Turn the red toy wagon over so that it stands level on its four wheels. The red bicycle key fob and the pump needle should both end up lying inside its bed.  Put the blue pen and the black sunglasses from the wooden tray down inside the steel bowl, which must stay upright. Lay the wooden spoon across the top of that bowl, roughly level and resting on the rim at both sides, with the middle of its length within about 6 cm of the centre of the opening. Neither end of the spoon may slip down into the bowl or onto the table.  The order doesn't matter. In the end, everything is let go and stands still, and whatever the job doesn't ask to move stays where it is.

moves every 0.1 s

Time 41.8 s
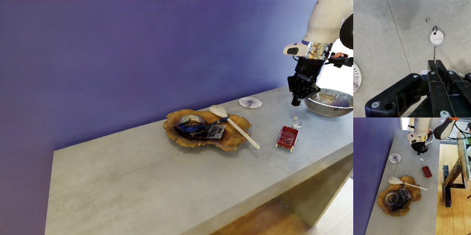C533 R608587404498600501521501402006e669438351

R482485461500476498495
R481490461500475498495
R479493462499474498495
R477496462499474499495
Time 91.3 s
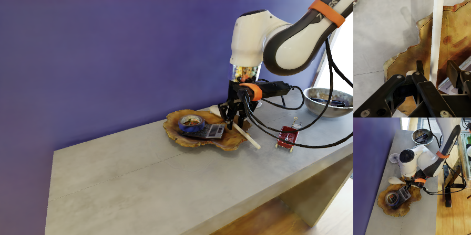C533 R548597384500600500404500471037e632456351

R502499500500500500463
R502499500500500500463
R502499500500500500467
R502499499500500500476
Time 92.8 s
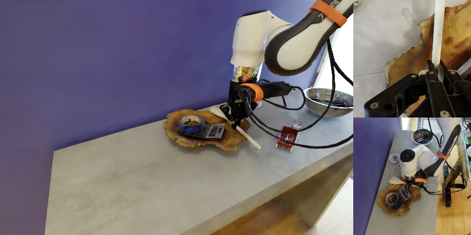C533 R549597384500600500404500471009e632456351

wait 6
R499485501
R499471501
R506461502
R514456502
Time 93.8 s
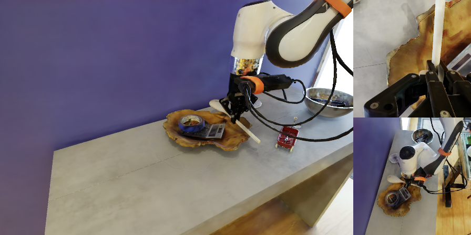C533 R548591386499600502404500471009e635453349

R527463503
R537472505497500499492
R544483506497499499492
R547490507496498499492
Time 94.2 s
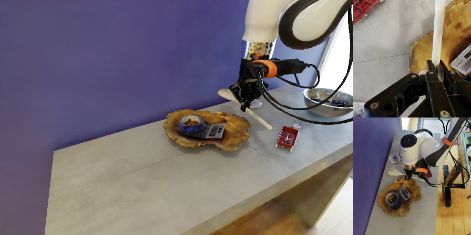C533 R558582390501600503404501473009e642446347

R547494506497498500492
R545496507497498501492
R543497507498498502492
R542497509498498502492
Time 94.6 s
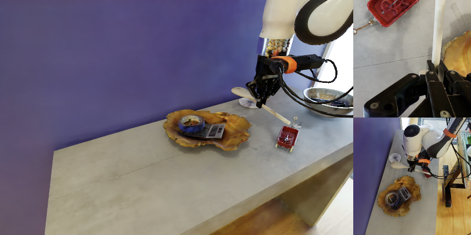C533 R571582393502600502404502473009e648442346

R541497510498498502492
R541497511498498502492
R541497512499498502492
R540497512499498503492
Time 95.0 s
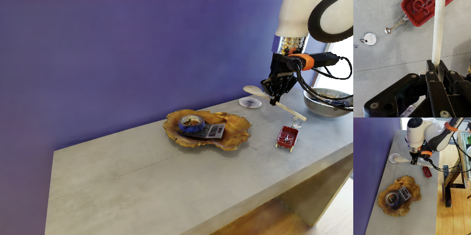C533 R586582398503600501404503473009e654439344

R540497512499498503492
R540497512499498503492
R540497512499498502492
R540497513
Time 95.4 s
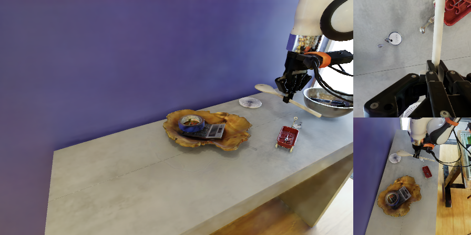C533 R600582402503600500404503473009e659436342

R539497513499498503492
R538497514500498503492
R539497514500498503492
R539497515
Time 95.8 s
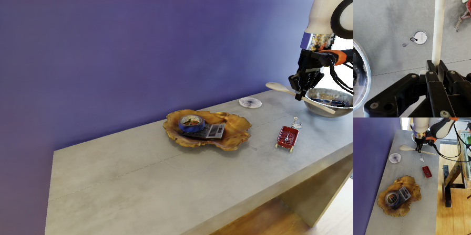C533 R613582406502600500404502473009e664435341

R539497515
R538497515
R538497516
R538498516
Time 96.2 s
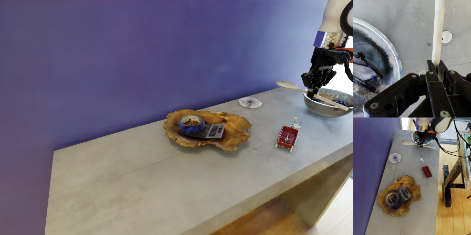C533 R627581410502600500404502473009e667434340

R538498516
R538498517
R538498517
R538498517
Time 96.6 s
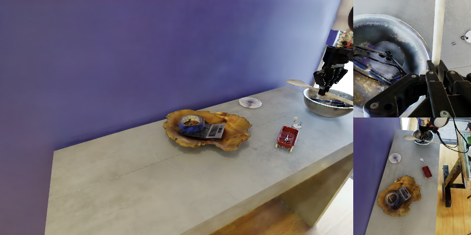C533 R640581415502600499404502473009e671433340

R539499518
R539499518
R537501518
R532503517
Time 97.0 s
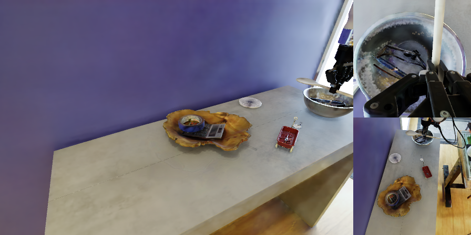C533 R653581419502600499404502473009e673433341

R525504514
R516510512
R509515510
R505518509
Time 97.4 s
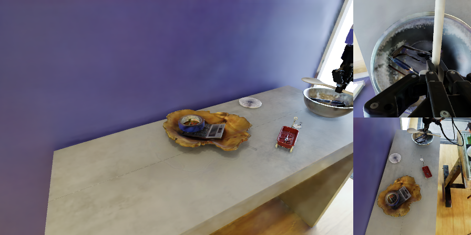C533 R659583420501600500404501473009e675433342

R503519509
R503517509
R502515510
R501513510
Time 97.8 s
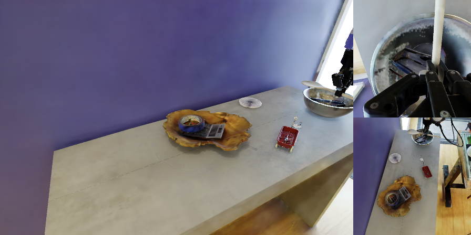C533 R660586420501600500404501472009e674434345

R500513510
R499511510
R499511510
R499510510
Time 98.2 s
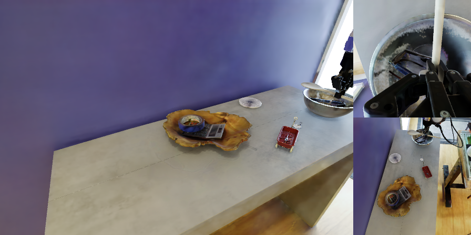C533 R661588420501600500404501472009e674435347

R499508510
R499507510
R498505511
R498505511
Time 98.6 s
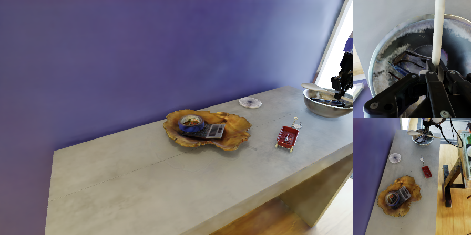C533 R661589420501600500404501472009e674436348

R498505511
R499505509
R499504507
R499502504
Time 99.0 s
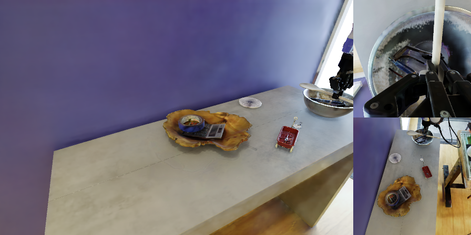C533 R661590422500600500404500471009e673437350

R499501502
hold
R499499498
R499499498
R499499498
R500499498
R500499498
R500499498
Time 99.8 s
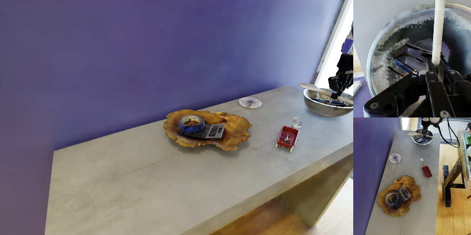C533 R660591423500600500404500471009e673437351

R500499498
R500499498
R500499498
R500499498
R500499498
R500499498
R500499498
R500498498
R500498499
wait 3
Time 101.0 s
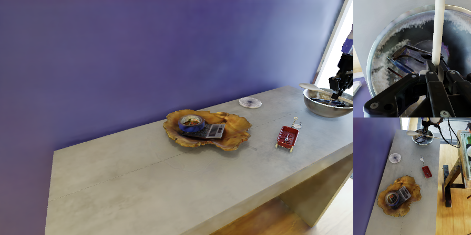C533 R660590422500600500404500471009e673437350

hold
hold
R500499501500501500526
R500499501500501500526
R500499500500501500524
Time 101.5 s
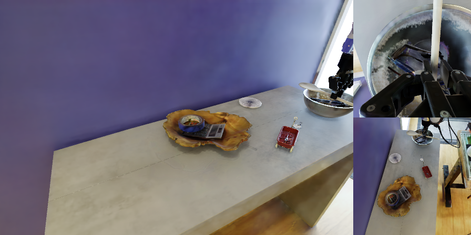C533 R660590423500600500404500471019e673437350

R501498500500500500515
R501484500499500500506
R501470499
R501457499
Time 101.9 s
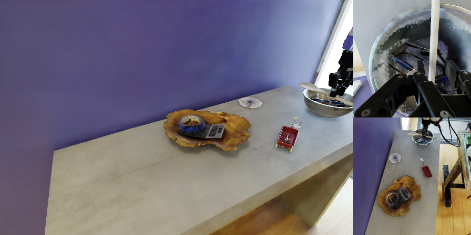C533 R660586423499600500404500471035e674435347

R501449499
R502447499
R503447498
R504464499
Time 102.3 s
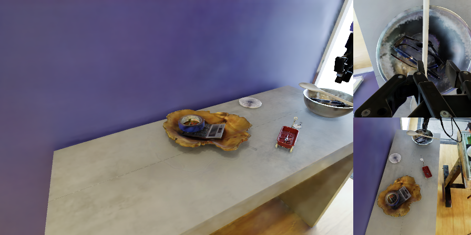C533 R659573423498600500404498472035e677431336

R505479499
R505493500
R506501499
R506503499499500497500
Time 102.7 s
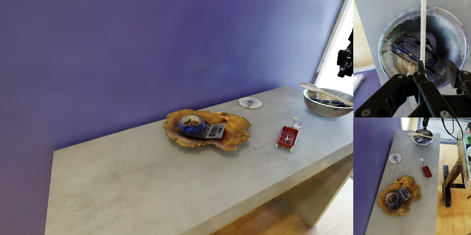C533 R659567423498600501404498472035e678430331

R506503500
R505503500
R503502501
R501502501
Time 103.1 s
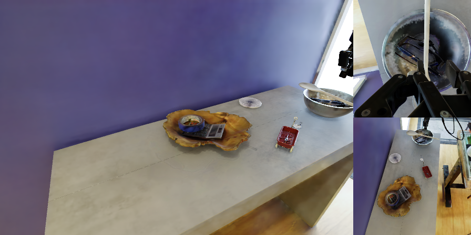C533 R660567422500600500404500472035e678430331

R499502502
R499501502
R498500502
R498500502
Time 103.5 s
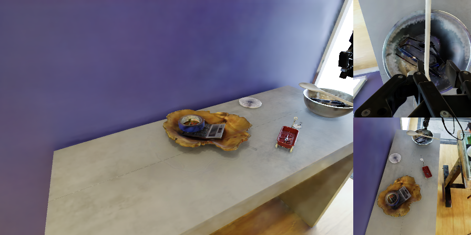C533 R661568422500600500404500472035e678430331

R498499503
R498499502
R499500501
hold
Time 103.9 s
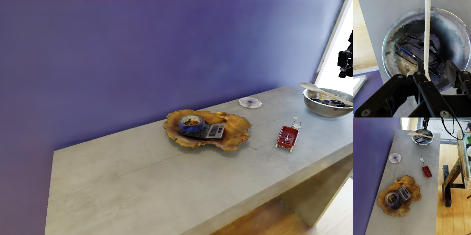C533 R660568423500600500404500472035e678430332

hold
hold
hold
hold
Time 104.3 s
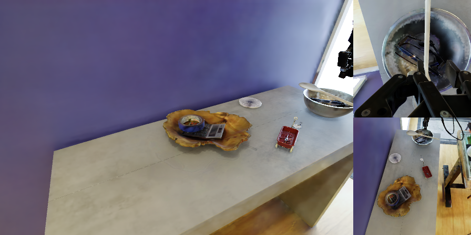C533 R660568423500600500404500472035e678430332

hold
hold
hold
hold
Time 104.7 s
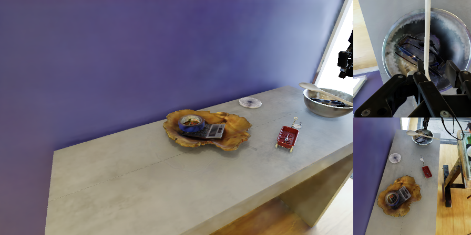C533 R660568423500600500404500472035e678430332

hold
hold
hold
hold
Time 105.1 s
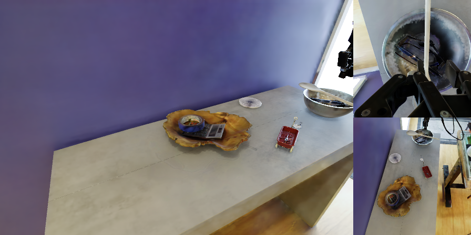C533 R660568423500600500404500472035e678430332

done
